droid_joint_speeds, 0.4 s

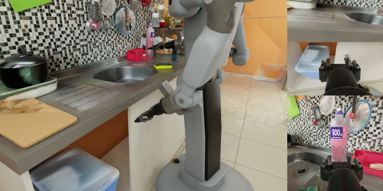R joints -71 57 22 115 26 -19 -22, 528 -116 125, 78 61 -14, 62 -78 5, 58. L joints 161 -61 -37 -114 -39 -32 -6, 72 381 -112, 80 9 -59, 17 -98 9, 58. Camera -511 885 304, 69 -62 -37, -67 -74 0

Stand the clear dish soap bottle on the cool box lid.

[-0.01, -0.01, -0.16, 0.07, -0.10, 0.08, -0.07, 0.83, 0.13, -0.10, -0.35, 0.27, -0.30, -0.20, 0.74, 0.32]
